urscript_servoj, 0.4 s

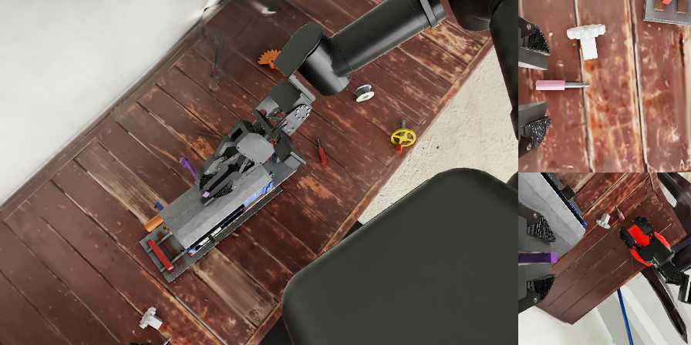R joints -79 -53 118 -100 -1 -27 -1, 365 0 259, 10 91 -40, 63 26 74, 12. L joints -9 80 -55 -108 -3 17 -41, 239 386 64, -1 -16 -99, -100 8 0, 39. Camera 180 48 953, 18 -20 -96, -75 -66 0
servoj([-1.3715, -0.9248, 2.0565, -1.7437, -0.0185, -0.4643, -0.0251]) # right
rq_move(218) # right
servoj([-0.1637, 1.4019, -0.9588, -1.8894, -0.0488, 0.2922, -0.7228]) # left
rq_move(135) # left

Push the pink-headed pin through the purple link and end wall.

servoj([-1.3571, -0.9302, 2.0384, -1.7415, -0.0140, -0.4678, -0.0184]) # right
rq_move(255) # right
servoj([-0.1638, 1.3782, -0.9629, -1.8639, -0.0640, 0.2861, -0.7213]) # left
rq_move(130) # left
